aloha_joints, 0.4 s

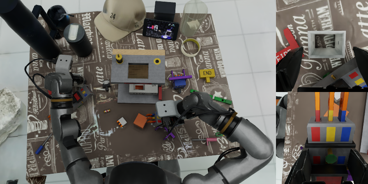R joints -82 -75 75 -21 54 30 60, 217 -74 124, -18 50 -85, 98 15 -12, 44. L joints -68 44 -17 43 7 81 -53, 382 278 76, 38 -3 -92, -9 -100 0, 68. Camera 103 1 873, 27 2 -96, 1 -100 -2
[-1.185, 0.769, -0.294, 0.747, 0.123, 1.417, -0.921, 0.83, -1.436, -1.316, 1.307, -0.364, 0.941, 0.529, 1.049, 0.54]

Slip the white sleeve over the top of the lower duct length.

[-1.187, 0.721, -0.246, 0.877, 0.127, 1.308, -0.855, 0.82, -1.436, -1.316, 1.307, -0.364, 0.941, 0.529, 1.049, 0.00]
